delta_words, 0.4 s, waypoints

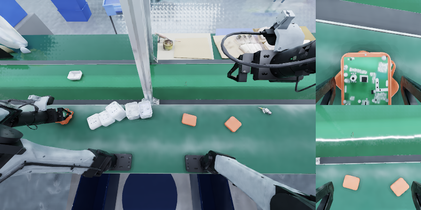R 276 241 217, 0 87 50, 100 1 -1, 98. L -545 516 180, -5 91 41, 99 -1 16, 85. Camera 554, -1 91 42, 100 1 0

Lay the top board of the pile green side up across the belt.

L down 2 tipnear 1 tipright 1 close 1
